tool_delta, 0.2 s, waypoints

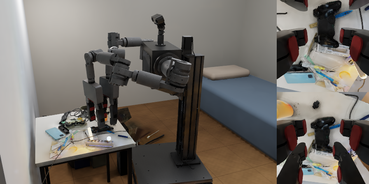R -205 791 1624, -5 100 -8, 60 -3 -80, 106. L -277 793 1582, 5 100 6, 56 2 -83, 106. Base. Camera 861, 0 34 94, 100 0 0

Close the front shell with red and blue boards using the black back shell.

R500500500500500500499 L498499506499500500501 B500500500
